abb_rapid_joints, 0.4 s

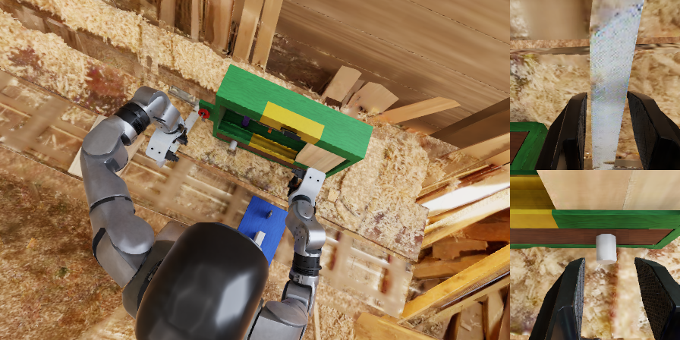R joints -25 -22 12 -10 47 57 -31, 344 -123 64, 73 7 -67, 11 -99 1, 35. L joints -61 60 -53 34 76 -73 -22, 276 235 41, 6 -6 -100, -2 100 -6, 28. Camera 71 32 857, 28 -3 -96, 46 -87 16
T_ROB_R: MoveAbsJ [-24.7,-21.7,12.3,-10.5,47.0,57.1,-30.6], vmax, fine, tool0;
T_ROB_R: g_MoveTo 34.7;
T_ROB_L: MoveAbsJ [-60.9,59.7,-53.2,33.9,76.2,-73.4,-22.2], vmax, fine, tool0;
T_ROB_L: g_MoveTo 28.0;

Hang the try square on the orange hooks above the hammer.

T_ROB_R: g_MoveTo 34.9;
T_ROB_L: MoveAbsJ [-60.3,60.3,-52.3,32.6,73.6,-72.7,-24.6], vmax, fine, tool0;
T_ROB_L: g_MoveTo 0.0;
